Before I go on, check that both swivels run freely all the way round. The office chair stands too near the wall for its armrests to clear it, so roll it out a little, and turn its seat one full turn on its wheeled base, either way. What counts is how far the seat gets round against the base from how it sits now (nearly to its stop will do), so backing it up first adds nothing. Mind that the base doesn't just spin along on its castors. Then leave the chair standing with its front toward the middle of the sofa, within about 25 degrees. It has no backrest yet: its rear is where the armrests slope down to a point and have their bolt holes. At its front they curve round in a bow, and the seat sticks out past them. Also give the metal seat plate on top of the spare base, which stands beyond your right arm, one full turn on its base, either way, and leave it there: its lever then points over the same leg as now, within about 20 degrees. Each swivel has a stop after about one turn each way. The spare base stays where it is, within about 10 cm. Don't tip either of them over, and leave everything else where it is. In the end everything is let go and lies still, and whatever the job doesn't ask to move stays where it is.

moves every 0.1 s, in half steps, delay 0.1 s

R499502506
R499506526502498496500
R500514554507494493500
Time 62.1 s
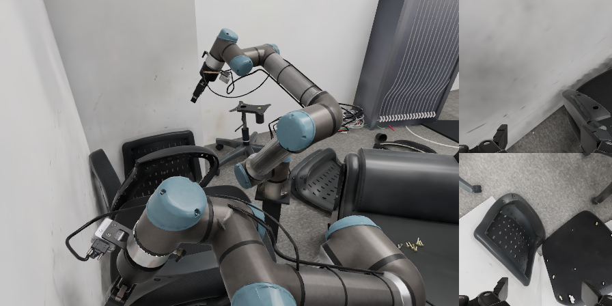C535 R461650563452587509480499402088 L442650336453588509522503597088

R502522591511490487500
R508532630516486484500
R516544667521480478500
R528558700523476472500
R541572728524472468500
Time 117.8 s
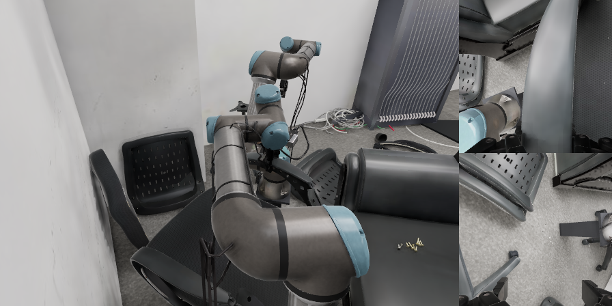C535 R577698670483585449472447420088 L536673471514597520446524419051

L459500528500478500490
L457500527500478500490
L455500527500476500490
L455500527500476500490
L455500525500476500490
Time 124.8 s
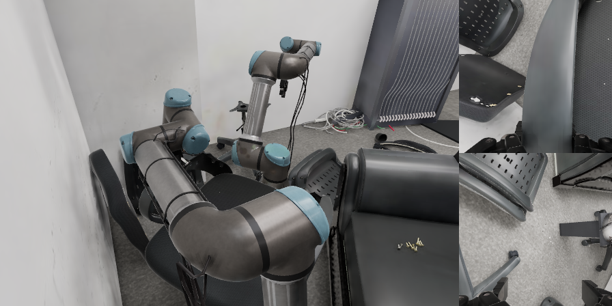C535 R577698670483585449472447420088 L445673457479597513585525453051

L473502453498478500490
L475502453498478500490
L477502451498478500490
L477502449498476500490
L479502449500476500490
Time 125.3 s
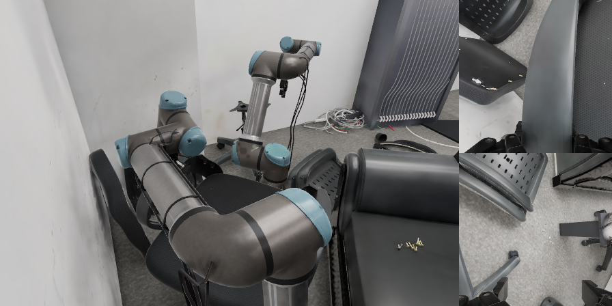C535 R577698670483585449472447420088 L441673451477597510589525463051

L480502447500476500490
L481502450500478500490
L481502450500478500490
L483502450498478500490
L484502448498476500490
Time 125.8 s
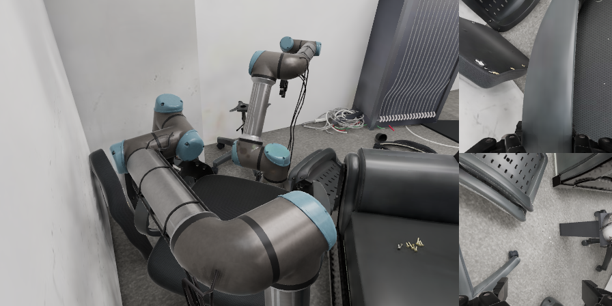C535 R577698670483585449472447420088 L438673444476597507593525474051

L484502448498476500490
L486502446498476500490
L486502448498476500490
L488502448498478500490
L490502447498478500490
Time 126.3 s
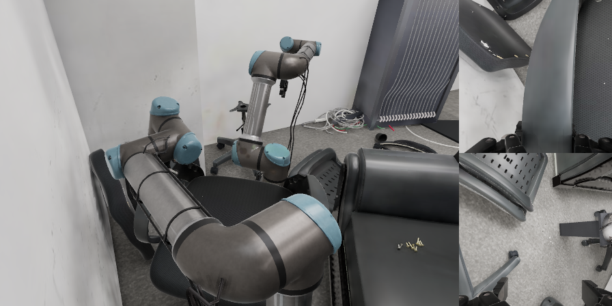C535 R577698670483585449472447420088 L436673437476597504596525485051

L492502447500476500490
L492502445500476500490
L492502445500476500490
L494502447500478500490
L496502447498478500490
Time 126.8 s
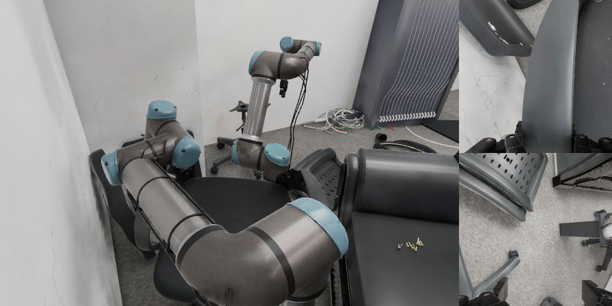C535 R577698670483585449472447420088 L435673430475597501597525496051

L498502445498478500490
L498502445498476500490
L500502444498476500490
L500502444498476500490
L500502446498478500490
